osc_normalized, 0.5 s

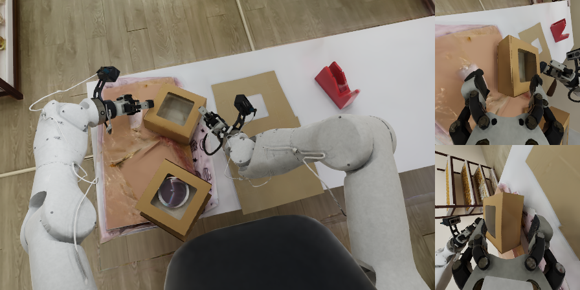R 561 -55 108, 83 29 -48, -33 -44 -83, 91. L 642 144 145, 31 -72 -62, -47 -68 56, 90. Camera 183 7 999, 29 -7 -95, -24 -97 0

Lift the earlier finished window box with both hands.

[0.130, 0.175, -0.128, 0.007, -0.018, 0.011, -0.52, -0.039, -0.178, -0.162, 0.012, -0.020, 0.004, -0.50]
